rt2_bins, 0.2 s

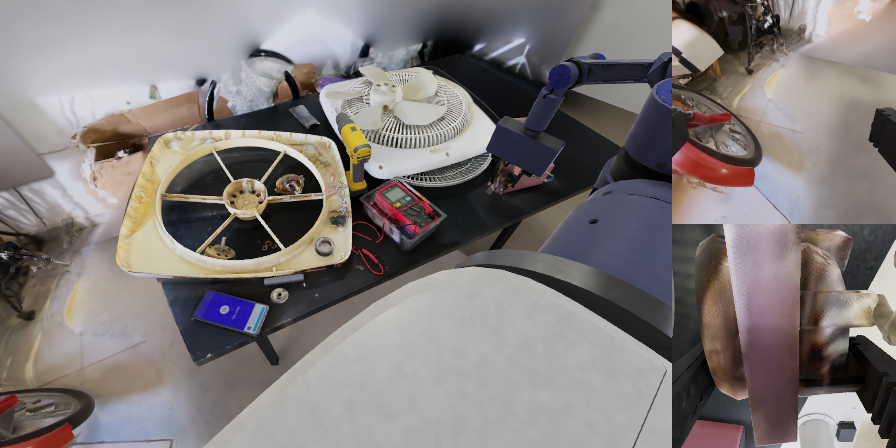R 168 -816 117, -1 0 -100, -100 -3 1, 52. L 592 417 54, 83 -2 -56, 0 -100 3, 82. Base. Head -43 53. Camera 23 -54 739, 44 -41 -80, -68 -73 0

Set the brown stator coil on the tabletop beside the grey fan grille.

0 129 128 121 128 126 128 221 128 128 128 128 128 128 0 128 128 128 128 128
